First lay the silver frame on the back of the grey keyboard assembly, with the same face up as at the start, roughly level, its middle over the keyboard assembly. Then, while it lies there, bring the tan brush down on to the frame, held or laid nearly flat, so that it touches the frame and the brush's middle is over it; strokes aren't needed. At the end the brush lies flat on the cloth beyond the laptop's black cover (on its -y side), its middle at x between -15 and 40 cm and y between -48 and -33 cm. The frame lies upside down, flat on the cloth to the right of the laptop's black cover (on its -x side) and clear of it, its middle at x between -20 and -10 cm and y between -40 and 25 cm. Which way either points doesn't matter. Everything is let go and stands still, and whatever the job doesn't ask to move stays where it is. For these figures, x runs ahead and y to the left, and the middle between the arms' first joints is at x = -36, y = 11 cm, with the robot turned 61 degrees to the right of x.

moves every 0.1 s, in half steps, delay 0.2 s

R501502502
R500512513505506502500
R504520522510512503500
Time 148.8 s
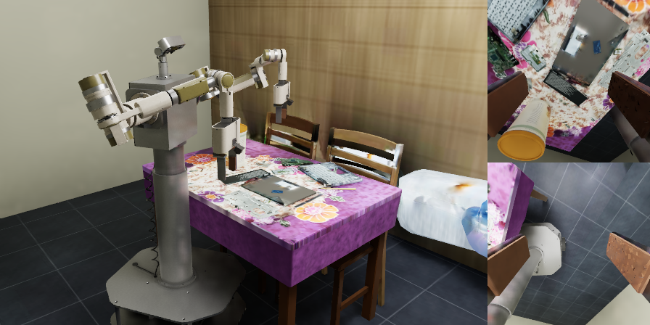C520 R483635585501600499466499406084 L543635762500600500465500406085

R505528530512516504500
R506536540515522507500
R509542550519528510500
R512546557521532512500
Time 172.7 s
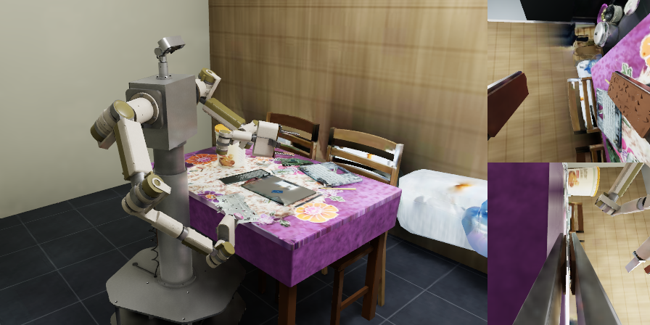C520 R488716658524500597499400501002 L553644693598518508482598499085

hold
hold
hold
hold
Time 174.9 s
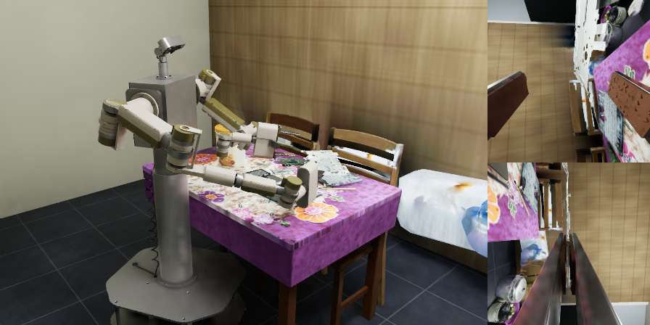C520 R571653639551500586499400501003 L560646692599510508490599498085

L538530512505500490500
L507508508
hold
hold
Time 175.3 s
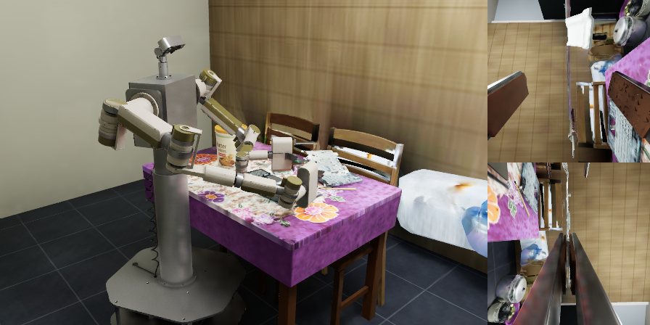C520 R571653639551500586499400501003 L572654695600499510501600501085

hold
L500500500498500501460
L500500500498500501460
L500500500500500500460
L500500500500500500460
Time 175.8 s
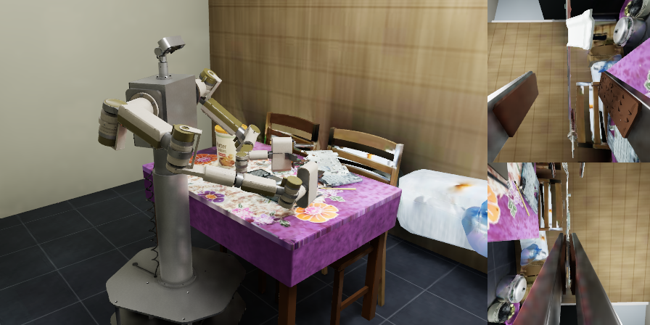C520 R571653639551500586499400501003 L572654695600499509500600501049

L500500500500500500468
L500500500500500500484
hold
hold
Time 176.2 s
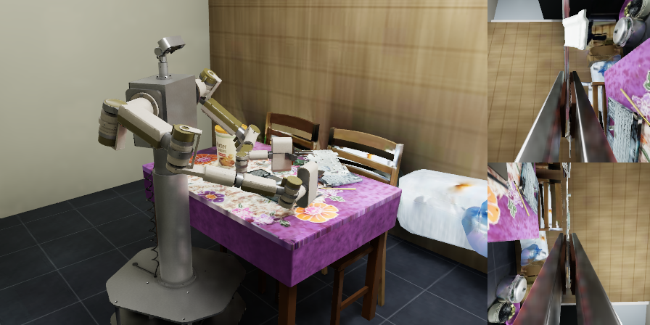C520 R571653639551500586499400501003 L572654695600500510500600500002

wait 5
R502500499500500500540
R500500500500500500540
R499500503500500500530
R500500500500500500509
hold
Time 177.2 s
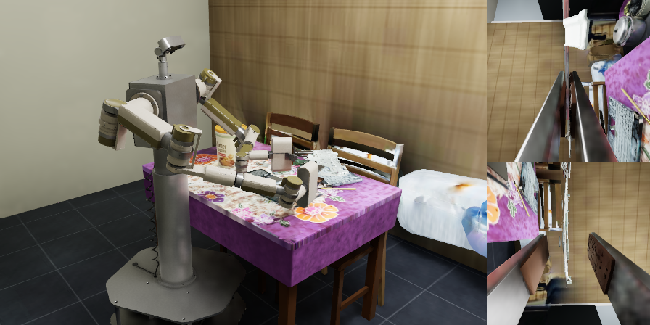C520 R571653639551500586499400501045 L572654695600500510500600501003

hold
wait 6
R493502488
R472504451500502500500
R442506410500506500500
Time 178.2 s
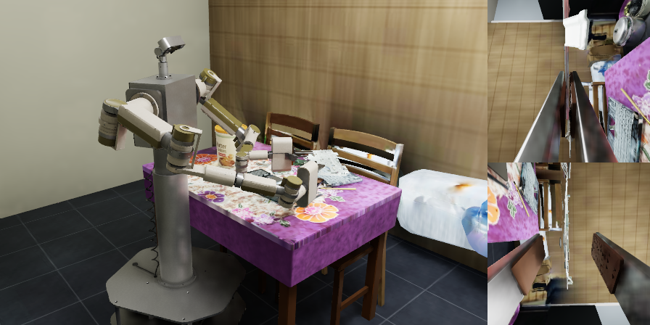C520 R571653639551500586499400501050 L572654695600500510500600501003

R414508384500508500500
R396506372499510503500
R386500377499510503500
R389496393500510500500
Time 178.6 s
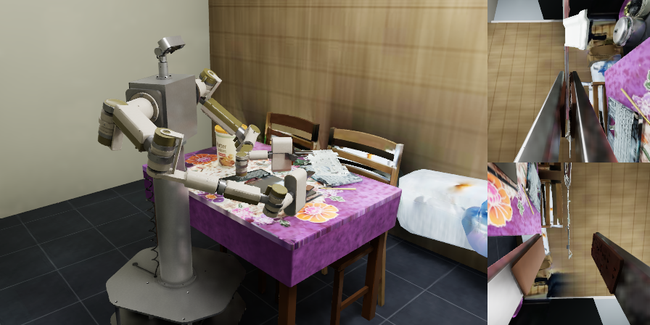C520 R554654617555500584500400501050 L572654695600500510500600501003

R407494425500508500500
R443498453498506501500
R478500480
R496500495
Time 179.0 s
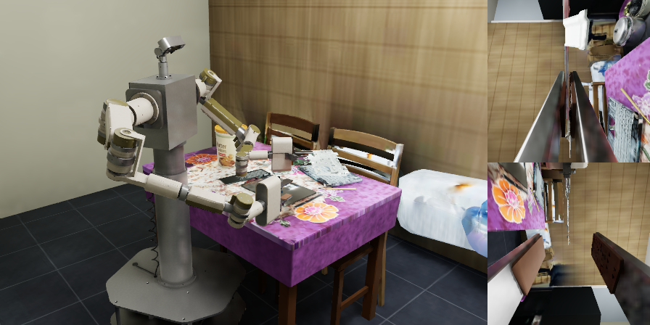C520 R535653601560501580500400501050 L572654695600500510500600501003

hold
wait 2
L505506507501498502499
L519524523500490506499
L538546546498480511499
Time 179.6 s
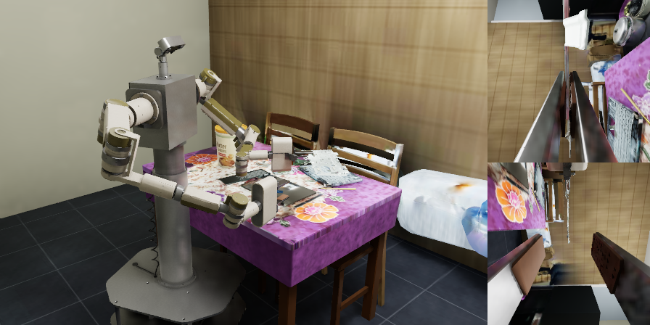C520 R534653600560501580500400501050 L572655695600500510500600501003

L551564571495472517499
L555576595494464519499
L554580614494456519499
L547580632494450519499
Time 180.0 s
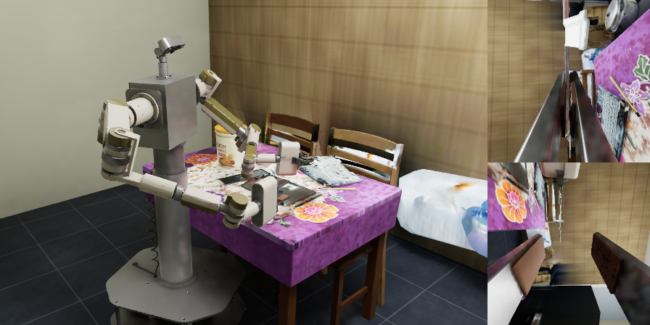C520 R534653600560501580500400501050 L582669710595513529488599496003

L536576642493446517499
L521566648493444515499
L503556644492442513499
L491544633493442511499
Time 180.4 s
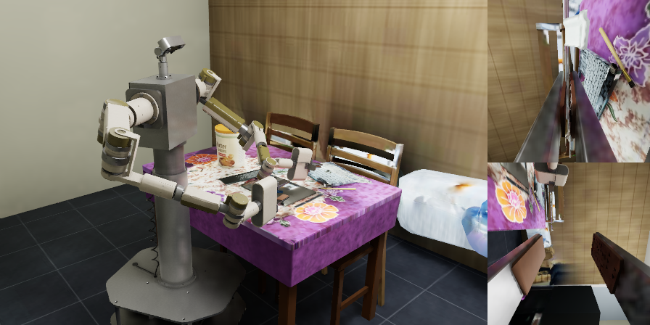C520 R534653600560501580500400501050 L589684736576526559479597485002

L483534617495446508499
L476526600496452506499
L475516577497460503499
L478510552499470503499
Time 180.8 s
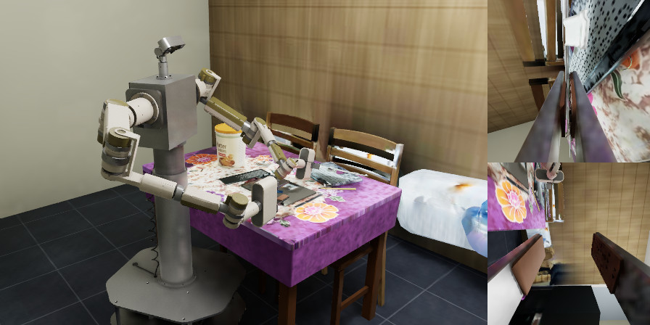C520 R534653600560501580500400501050 L585694767539535585482594470003

L487504528499484503499
L495502510
hold
hold
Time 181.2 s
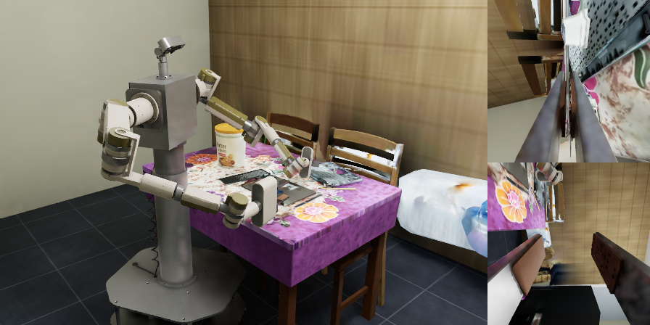C520 R534653600560501580500400501050 L582695774526536590486593467003

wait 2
L500516500
L500548500500496500499
L499554503
L496528499
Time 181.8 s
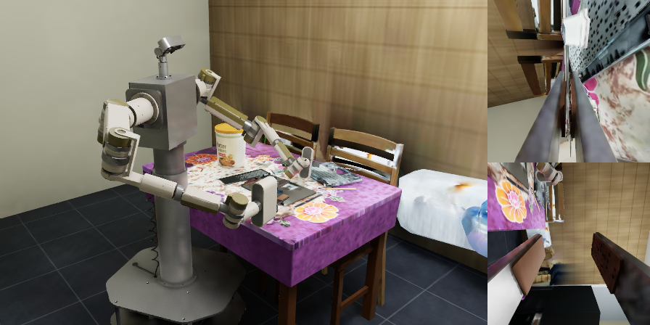C520 R534653600560501580500400501050 L582699775525536590487593467003

L497506499
hold
hold
hold
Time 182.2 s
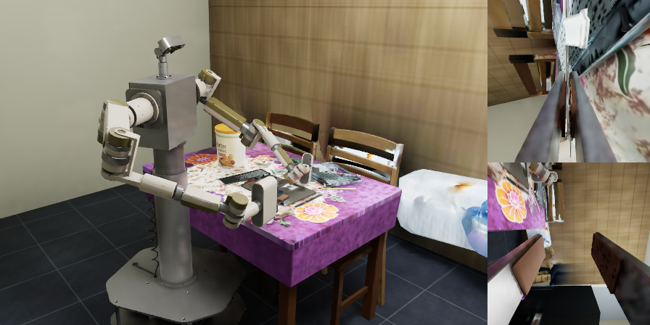C520 R534653600560501580500400501050 L582703775524536590486593467003

L501502502500500500540
L501502504500500500540
L499502503499500498540
L499504504497500499540
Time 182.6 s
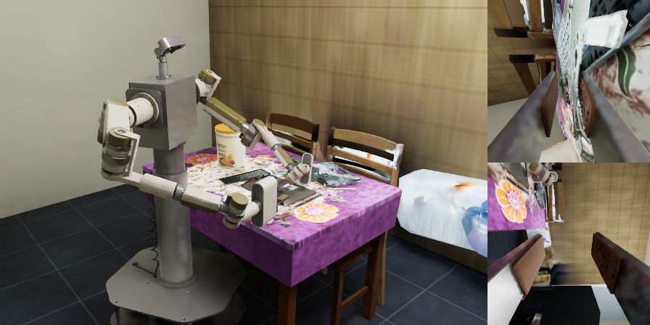C520 R534653600560501580500400501050 L582703775524536590487593467041

L501504504497500499528
L501504504499498498508
L501504504
L501502504497500499500
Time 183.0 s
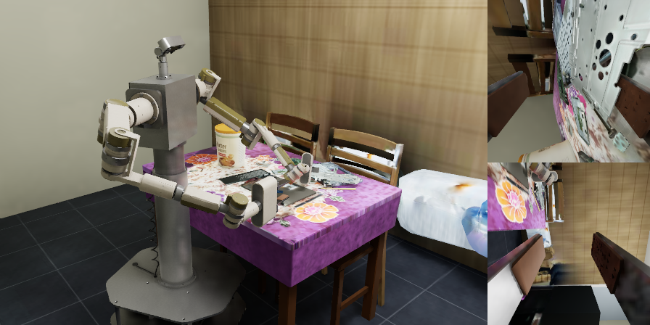C520 R534653600560501580500400501050 L582703776524536590488593466083

L499504504
L499504504
hold
hold
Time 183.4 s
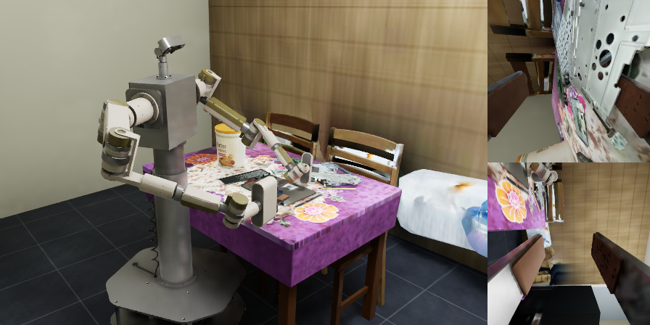C520 R534653600560501580500400501050 L582704776524537590489593465083

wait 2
L501504504484500504500
L503506508467500508500
L505504509463500509500
L504504511465500510500
L500508506465498510500
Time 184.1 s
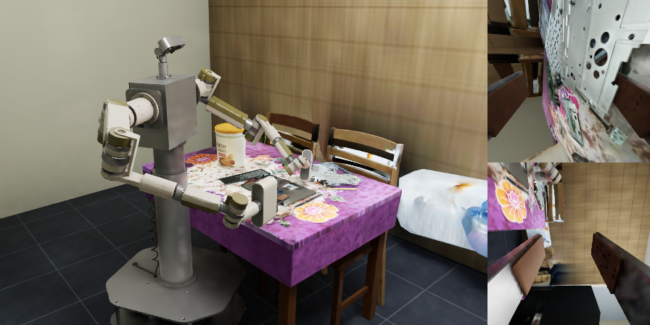C520 R534653600560501580500400501050 L582706777522555581485584447083

L499508498463498509500
L498508490464500511500
L498506488465500510500
L498502494481500505500
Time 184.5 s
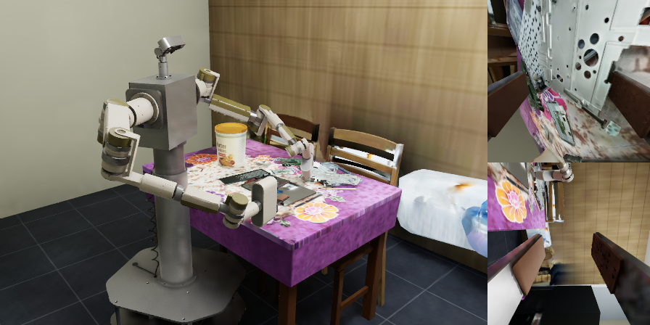C520 R534653600560501580500400501050 L582709776517574565480567429083

L499488496481500505500
L497482486467500510500
L501472496475498507500
L501470504484498504500
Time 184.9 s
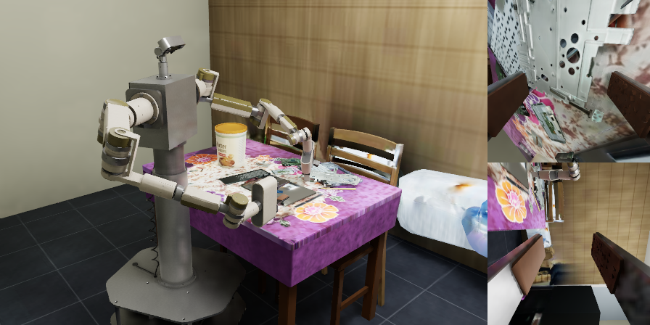C520 R534653600560501580500400501050 L581709773512587547475549416084

L502472499484500504500
L503470501484500504500
L501474502486500503500
L501486502494500502500
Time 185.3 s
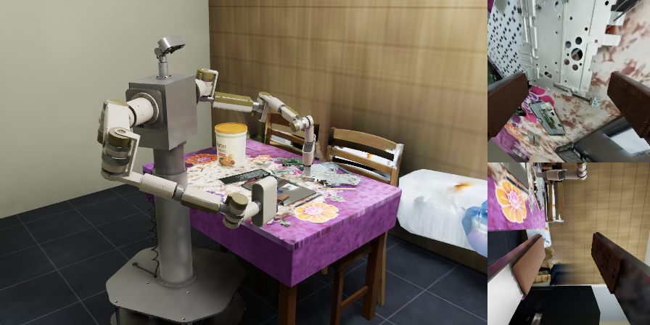C520 R534653600560501580500400501050 L581703772509594534475535410084

L501496502
hold
hold
hold
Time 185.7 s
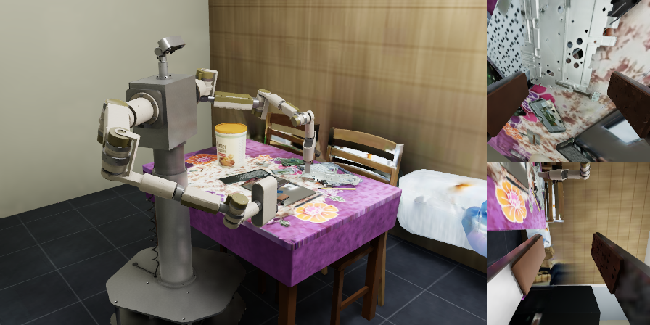C520 R534653600560501580500400501050 L581700773508595530474531409084

L510502492497498499460
L520504484494498496460
L521504482494498496460
L520504484495498498474
L522504484495498498491
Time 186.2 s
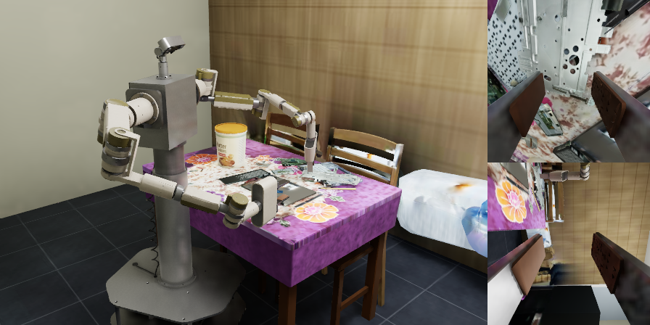C520 R534653600560501580500400501050 L584701770509596527476529407032

L521504482495498498500
L521504482495498498500
L522504484494498496500
L511502490
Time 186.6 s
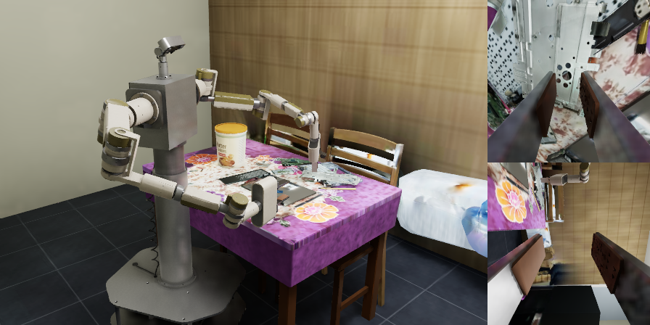C520 R534653600560501580500400501050 L588702767510596524478526406024

L511502490497498499500
L520504484495498498500
L522504484494498496500
L520504484495498498500
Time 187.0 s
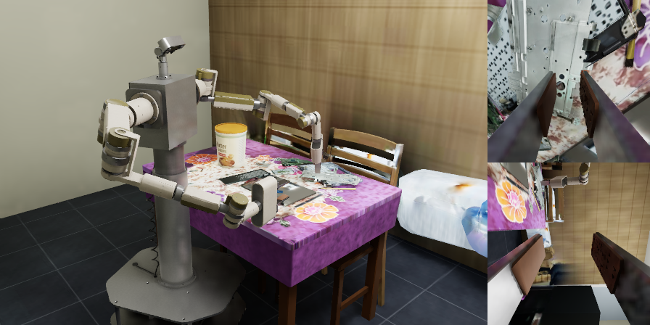C520 R534653600560501580500400501050 L592703764513597520480523405024

L522504484495498498500
L521504482494498496500
L519504482495498498500
L520506484495498498500
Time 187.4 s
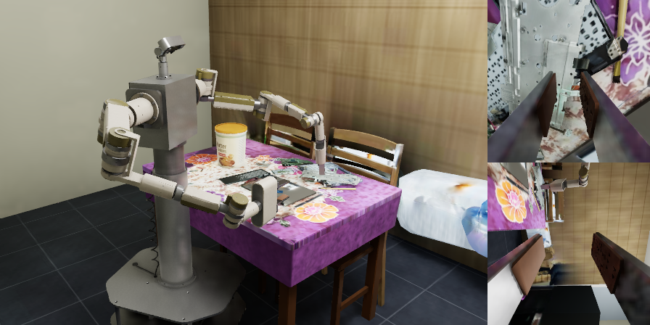C520 R534653600560501580500400501050 L597703760515598516482519404024

L513504489
L511502490497498499500
L520504484495498498500
L522504484494498496500
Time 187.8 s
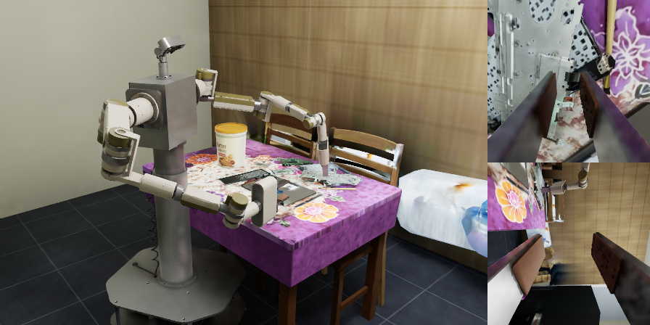C520 R534653600560501580500400501050 L601704757516598514484516403024

L520504484495498498500
L521504482495498498500
L521504482494498496500
L519506482495498498500
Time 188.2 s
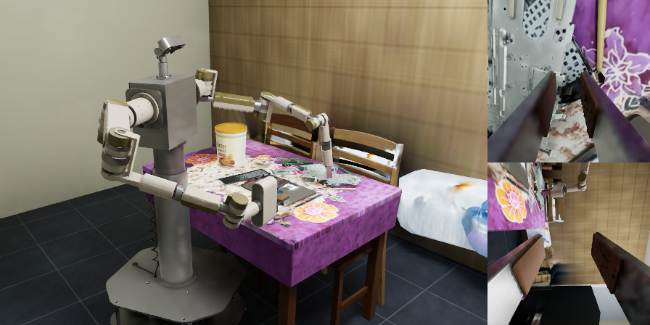C520 R534653600560501580500400501050 L606705753519598509485512402024

L520506484495498498500
L513502489
L510502492497500499500
L515504488495498498500
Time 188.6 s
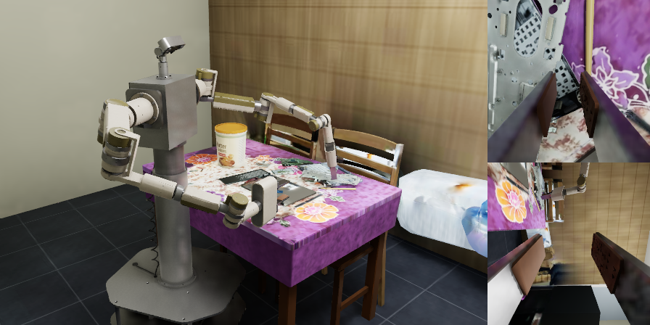C520 R534653600560501580500400501050 L610706750521598506487509401024

L515504488
L511504490497498499500
L511502490
L512502491497500499500
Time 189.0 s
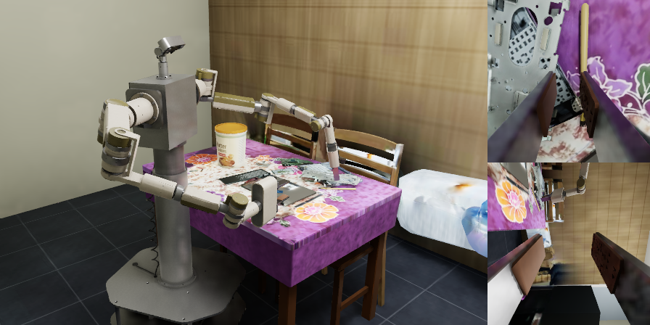C520 R534653600560501580500400501050 L613706747522597503488506401024

L509502490497500497500
L508502493
L508502493497498499500
L506502494
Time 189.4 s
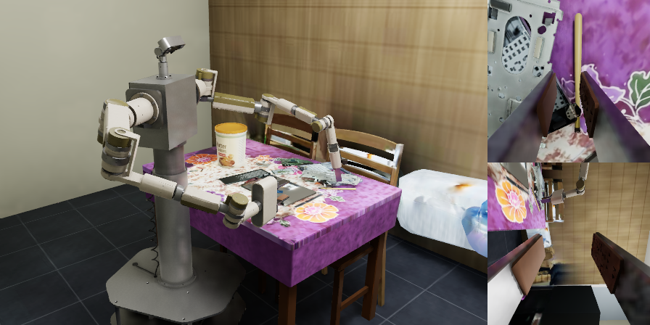C520 R534653600560501580500400501050 L615707746523597502489505401024

L505502496
L507502495
L505502496497500499500
L504500494
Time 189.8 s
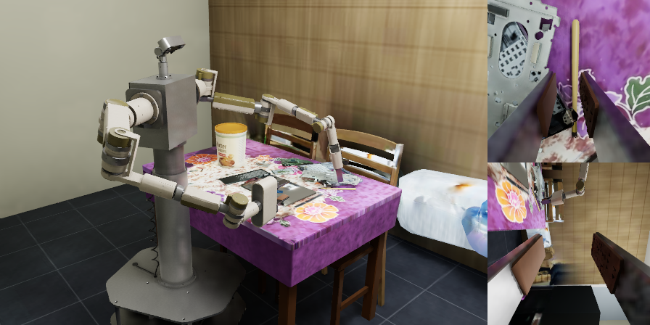C520 R534653600560501580500400501050 L617707745524597501489504401023

L502502495
L503502497
L503500497
L503500497497500499500
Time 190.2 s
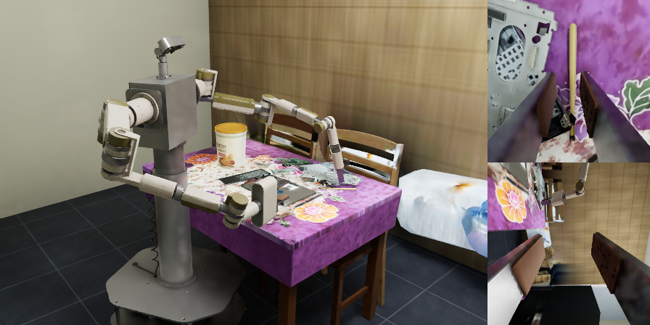C520 R534653600560501580500400501050 L617707744524597500489503401023

L503500497
L503502497
L503502497
L503502497
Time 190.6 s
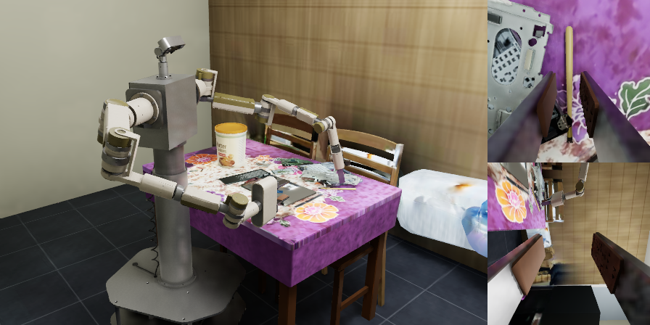C520 R534653600560501580500400501050 L618707743525597499490502401023

L505500496499498498500
L505500496
hold
hold
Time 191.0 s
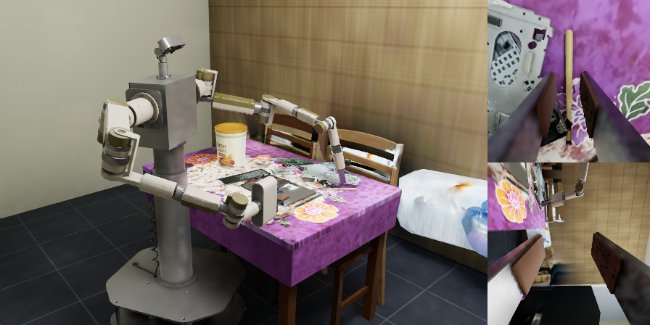C520 R534653600560501580500400501050 L619707743525597499490501400023

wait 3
L502506499499500503500
L506520500500500506500
L506534500501500508500
L504538501502500510500
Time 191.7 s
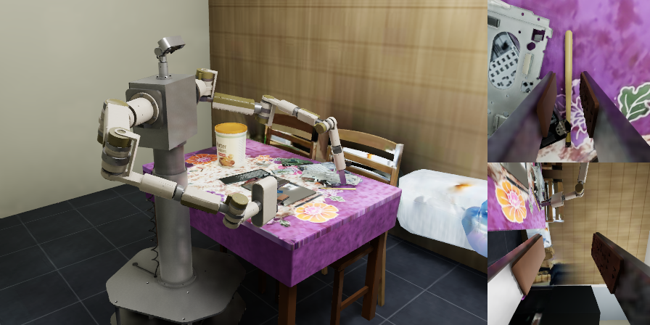C520 R534653600560501580500400501050 L620709743524597499490501400023

L502534499502502510500
L498522494500502506500
L499508496
hold
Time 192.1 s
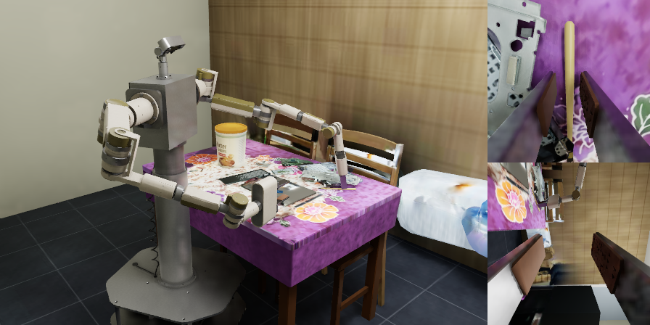C520 R534653600560501580500400501050 L620716742517598499489501401023

hold
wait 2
L500502500500500500495
L500504500500500500495
L500504500
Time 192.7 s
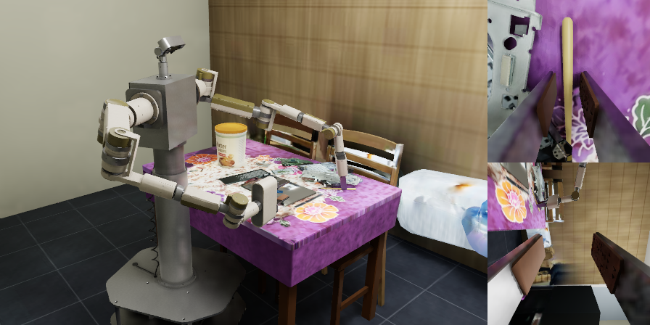C520 R534653600560501580500400501050 L620716742517598499489501401021

L500504500
hold
hold
hold
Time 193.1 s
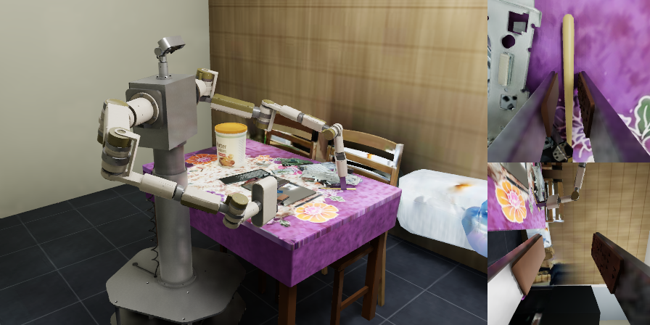C520 R534653600560501580500400501050 L620717743517599499489501401019

hold
L500500500500498500495
L500500500500500500495
L498500501500500500493
L500500500500498500493
L500500500500500500495
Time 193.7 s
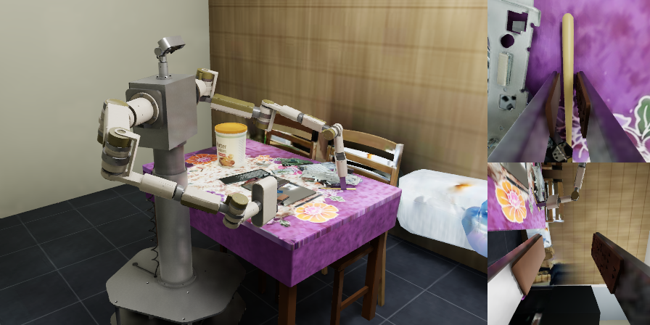C520 R534653600560501580500400501050 L620717742517599499489501401012

L500500500500500500495
L500500500500500500495
L499500498500500500495
L500500500500500500495
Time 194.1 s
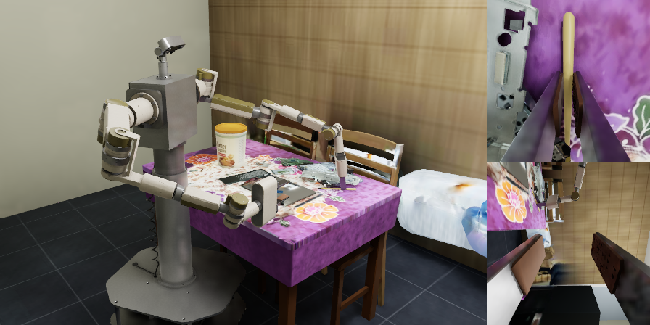C520 R534653600560501580500400501050 L620717742517599499489501401009

L500500500500500500506
hold
hold
hold
L498498490
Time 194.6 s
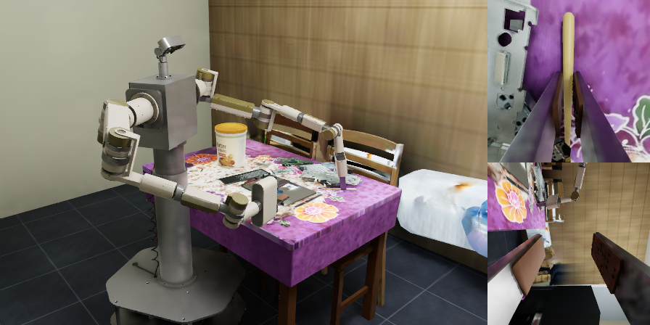C520 R534653600560501580500400501050 L620717742517599499489501401009

L497494480
L498492477
L498490477
L499482485
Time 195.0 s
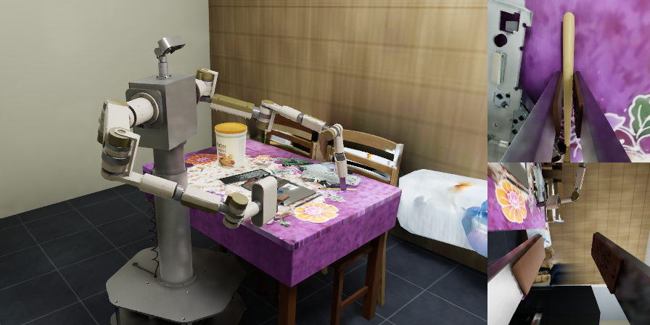C520 R534653600560501580500400501050 L620717739517599499489501401009

L500474494
L501472497
L502478499
L501476502
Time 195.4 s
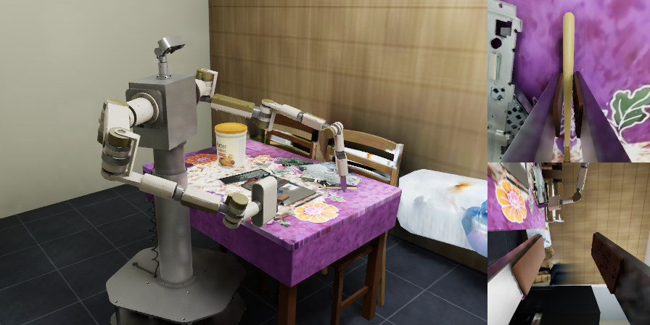C520 R534653600560501580500400501050 L619712737517599499489501401009

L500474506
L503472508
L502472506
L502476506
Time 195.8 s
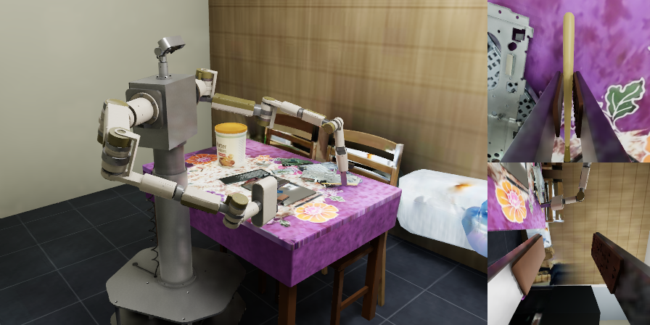C520 R534653600560501580500400501050 L619708738517599499489501401009

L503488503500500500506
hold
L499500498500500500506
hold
